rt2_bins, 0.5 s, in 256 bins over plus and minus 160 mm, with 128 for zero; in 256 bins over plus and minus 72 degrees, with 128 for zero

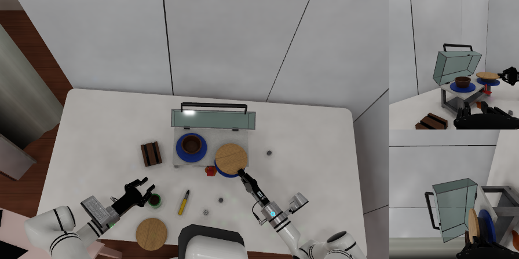R 363 -135 140, 82 57 -1, -1 -1 -100, 6. L 318 179 151, 69 -70 -18, -71 -71 0, 29. Camera 35 32 1284, 39 -1 -92, 0 -100 1

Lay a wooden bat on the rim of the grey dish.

0 128 128 127 129 127 128 181 128 128 128 128 128 128 135
